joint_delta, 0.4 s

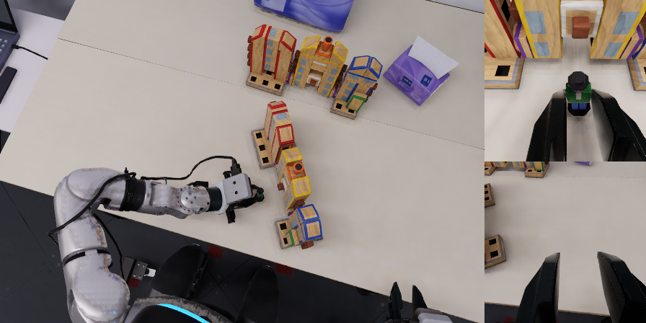R joints 27 -44 -49 -31 47 45 36, 236 -302 143, 87 24 -43, 25 -97 -2, 30. L joints -65 58 -98 -14 -75 -4 13, 303 23 46, 53 -66 -53, -78 -63 0, 19. Camera 137 -22 857, 26 12 -96, 43 -90 0

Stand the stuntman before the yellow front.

R500500500500500500500501 L505497506501513482503481
